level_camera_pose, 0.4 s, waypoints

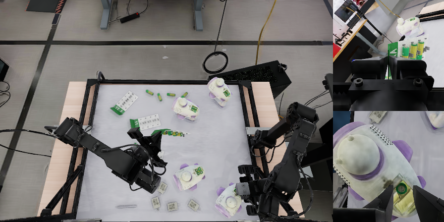R 302 876 46, -35 94 -2, -5 1 100, 20. L -22 718 238, 53 26 81, 54 62 -56, 1. Camera 1031, 0 91 42, 100 -1 0
R576719261465594498495501600020 L494679310553526581554562444001

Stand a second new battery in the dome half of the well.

R565703263457590502519506598019 L494679310553526581554562444000
